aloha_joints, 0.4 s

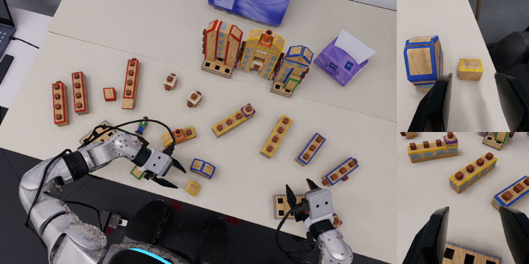R joints -5 -56 -8 -14 37 35 40, 320 -205 112, 68 54 -49, 64 -76 5, 49. L joints -28 66 -45 -7 -36 -1 -58, 216 74 64, -5 -85 -52, -100 5 1, 41. Camera 137 -22 857, 26 12 -96, 43 -90 0
[-0.483, 1.143, -0.778, -0.117, -0.634, -0.022, -1.004, 0.49, -0.081, -0.969, -0.144, -0.246, 0.640, 0.607, 0.694, 0.59]

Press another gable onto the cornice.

[-0.489, 1.097, -0.796, -0.068, -0.612, -0.074, -1.039, 0.49, -0.081, -0.969, -0.144, -0.246, 0.640, 0.607, 0.694, 0.59]
